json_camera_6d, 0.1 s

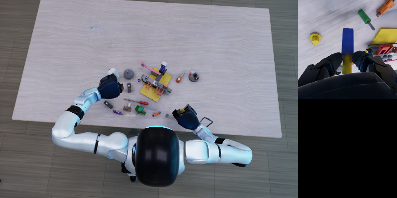R 166 64 905, -7 -34 94, -92 -35 -19, 16, tips -16 79 125, -15 101 124, -51 51 53. L -178 -79 849, -15 -54 83, 98 4 20, 26, tips 3 66 126, 3 99 132, 43 43 56. Camera 996, 0 -23 -97
{"right": {"position": [0.166, 0.064, 0.905], "rotation": [-0.389, 0.875, 0.289, -0.919, -0.346, -0.189], "gripper": 0.016, "thumb": [-0.016, 0.079, 0.125], "index": [-0.015, 0.101, 0.124], "middle": [-0.051, 0.051, 0.053]}, "left": {"position": [-0.178, -0.079, 0.849], "rotation": [0.142, -0.840, -0.524, 0.979, 0.041, 0.200], "gripper": 0.026, "thumb": [0.003, 0.066, 0.126], "index": [0.003, 0.099, 0.132], "middle": [0.043, 0.043, 0.056]}}

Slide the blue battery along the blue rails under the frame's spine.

{"right": {"position": [0.169, 0.055, 0.907], "rotation": [-0.547, 0.817, 0.181, -0.830, -0.500, -0.248], "gripper": 0.000, "thumb": [-0.016, 0.079, 0.125], "index": [-0.015, 0.101, 0.124], "middle": [-0.051, 0.051, 0.053]}, "left": {"position": [-0.178, -0.079, 0.849], "rotation": [0.143, -0.840, -0.523, 0.979, 0.042, 0.201], "gripper": 0.032, "thumb": [0.002, 0.066, 0.126], "index": [0.003, 0.098, 0.131], "middle": [0.043, 0.043, 0.056]}}
